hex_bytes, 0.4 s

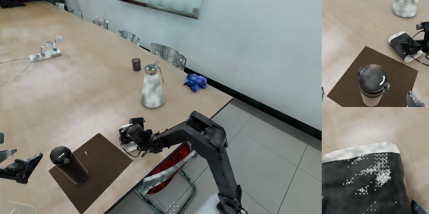R -147 659 483, -42 56 71, 91 27 32, 87. L -385 385 212, 16 51 84, 98 -2 -17, 86. Camera 696, 0 69 73, 100 0 0

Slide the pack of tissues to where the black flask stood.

92E7A46FE8047FB7E0000800800800800800800000
